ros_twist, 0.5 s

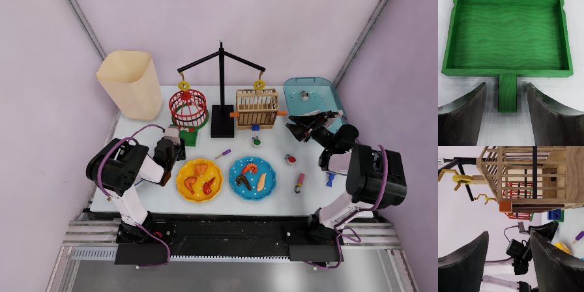R 372 -241 200, 76 65 4, 3 2 -100, 45. L 370 222 19, 90 -9 -43, -10 -100 0, 44. Camera -123 9 849, 51 3 -86, 1 -100 -3

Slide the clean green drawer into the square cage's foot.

right_twist: {linear: {x: 0.036, y: 0.024, z: 0.008}, angular: {x: -0.03, y: 0.02, z: 0.02}}
right_gripper: {position: 0.046}
left_twist: {linear: {x: 0.000, y: 0.000, z: 0.000}, angular: {x: 0.00, y: 0.00, z: 0.00}}
left_gripper: {position: 0.000}
